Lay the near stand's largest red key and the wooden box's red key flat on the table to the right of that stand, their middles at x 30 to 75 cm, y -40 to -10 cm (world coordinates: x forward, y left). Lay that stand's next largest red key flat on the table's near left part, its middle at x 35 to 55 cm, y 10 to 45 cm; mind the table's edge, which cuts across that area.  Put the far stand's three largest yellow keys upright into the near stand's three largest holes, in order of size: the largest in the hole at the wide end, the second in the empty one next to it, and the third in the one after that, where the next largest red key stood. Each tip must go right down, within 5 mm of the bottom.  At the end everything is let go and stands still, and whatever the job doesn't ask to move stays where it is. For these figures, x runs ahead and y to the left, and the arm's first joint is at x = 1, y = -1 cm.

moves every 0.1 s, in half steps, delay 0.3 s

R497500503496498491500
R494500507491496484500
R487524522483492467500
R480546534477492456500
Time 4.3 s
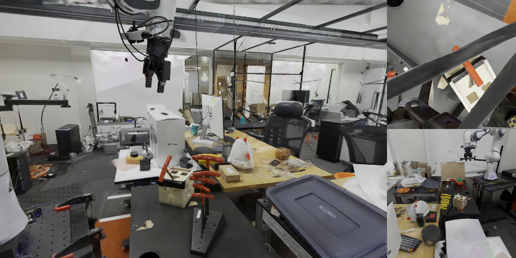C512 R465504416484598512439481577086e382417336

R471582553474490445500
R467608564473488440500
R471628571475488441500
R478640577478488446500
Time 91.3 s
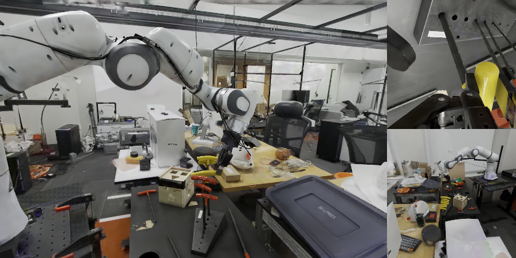C512 R524584423463590479503479402019e456484374

R504502499
R504502501
R503502503
R503502503
R505512503500500502490
R506522501499502504490
R507532504
R507540506499504506490
R506542508499502506490
R504540507499502506490
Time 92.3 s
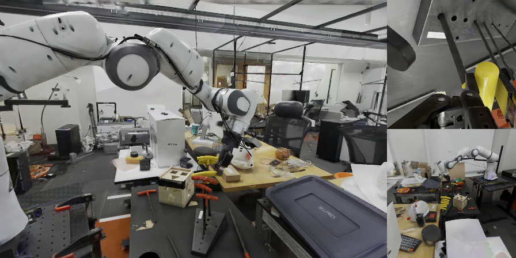C512 R525585423463590479503478402019e456484374

R502536509
R503532507
R503522507
R501516506
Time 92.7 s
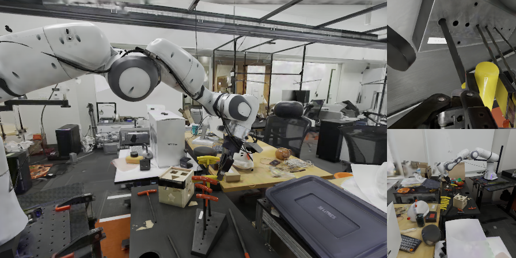C512 R525590422461590478502477403019e457491376

R498512508
R498510508
R499508506
R499508506
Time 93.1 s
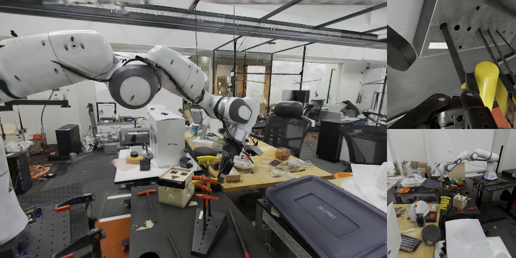C512 R526592422461589478501476403018e456496377

R499508506
R503508507
R505508505
R505508505
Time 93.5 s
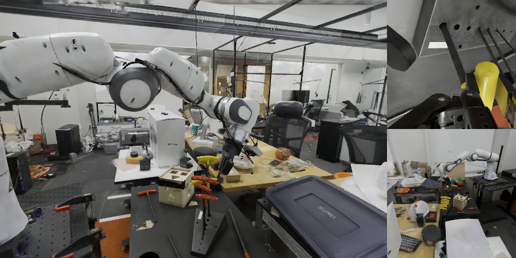C512 R525592422460589477502476403018e456497377

R505508505
R505508505
R505508505
R505508505
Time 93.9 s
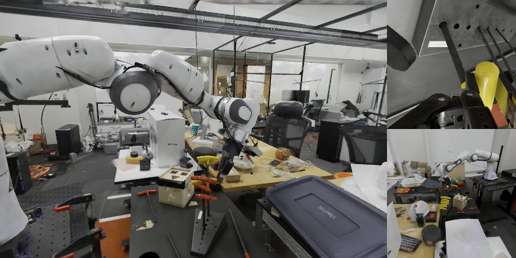C512 R525592422460588477502476403019e456499378

R505508505
R505508505502500499514
R505508505502500499507
R505508505502500499507
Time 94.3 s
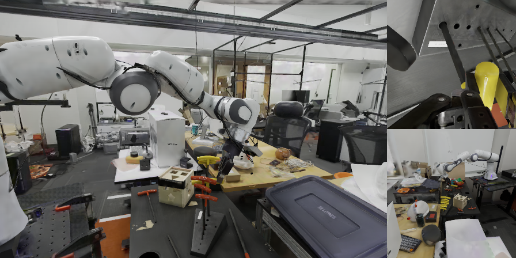C512 R525592422459588477502476403019e456499378

R509502506
R515490506
R517482506
R512482503
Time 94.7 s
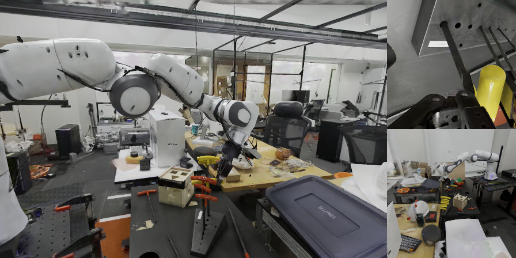C512 R524595422458588476503475403025e456501378

R506488501
R498494500
R496496499
R496496499
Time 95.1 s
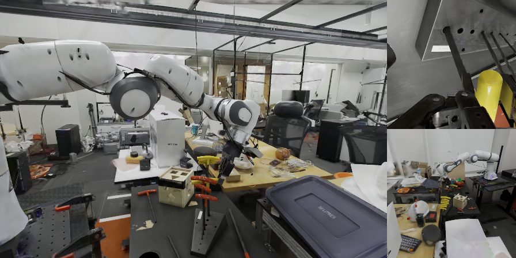C512 R526594423460589478502477403025e455502378

R496496499
R496496499
R496496499
R497498497
R497500497
R497500497
hold
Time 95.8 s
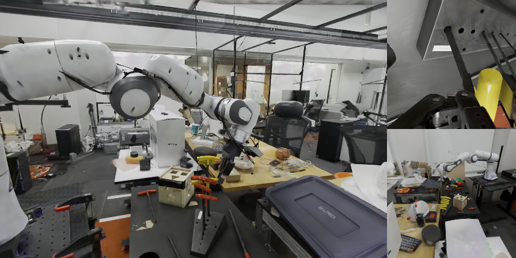C512 R526593423460589478502477403025e456502378

hold
hold
hold
hold
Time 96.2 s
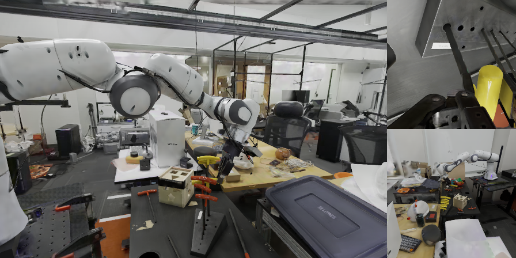C512 R525593423460589478503477403025e456501378

hold
R507484506501500494500
R514466509501498488500
R515436514501500480500
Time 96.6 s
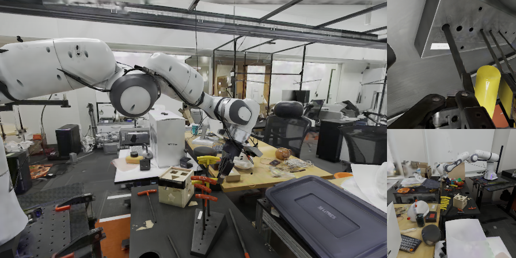C512 R526593423460589477503477403025e456501378

R515410514498500475500
R494382509494516482500
R473364502493530488500
R450352505493552494500
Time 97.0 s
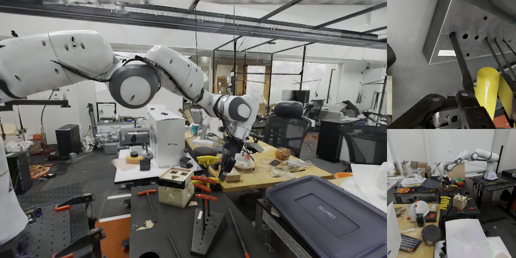C512 R529590426466592480501480402025e456493377

R431346515497568497500
R414350525499582496500
R404356533499590494500
R396372542498596491506
